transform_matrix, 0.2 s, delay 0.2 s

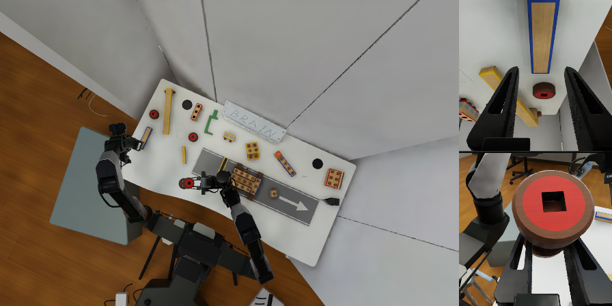R 240 164 210, -43 90 -3, 90 43 -3, 31. L 322 514 86, 28 -1 -96, -1 100 -1, 47. Camera 330 -4 1430, 10 4 -99, 41 -91 0
right matrix: 0.017 0.902 -0.431 0.240 0.045 0.430 0.902 0.164 0.999 -0.035 -0.033 0.210; gripper: 0.031
left matrix: -0.961 -0.007 0.275 0.322 -0.010 1.000 -0.007 0.514 -0.275 -0.010 -0.961 0.086; gripper: 0.047

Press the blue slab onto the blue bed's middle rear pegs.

right matrix: 0.015 0.901 -0.433 0.240 0.041 0.432 0.901 0.164 0.999 -0.031 -0.031 0.210; gripper: 0.000
left matrix: -0.967 -0.015 0.253 0.321 -0.018 1.000 -0.009 0.515 -0.253 -0.013 -0.967 0.067; gripper: 0.046
